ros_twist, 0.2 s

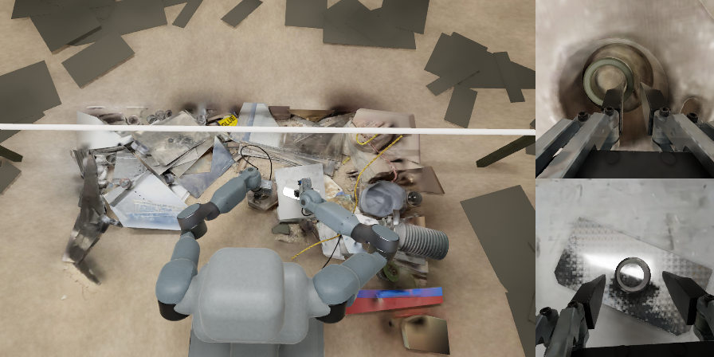R 492 -225 91, 41 1 -91, 10 -99 4, 60. L 471 2 35, -3 -14 -99, -98 17 1, 17. Camera 62 -46 1572, 32 1 -95, 1 -100 -1

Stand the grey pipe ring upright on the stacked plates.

right_twist: {linear: {x: -0.034, y: -0.002, z: 0.169}, angular: {x: 0.00, y: 0.00, z: 0.00}}
right_gripper: {position: 0.061}
left_twist: {linear: {x: -0.003, y: 0.002, z: 0.208}, angular: {x: 0.00, y: 0.00, z: 0.00}}
left_gripper: {position: 0.016}
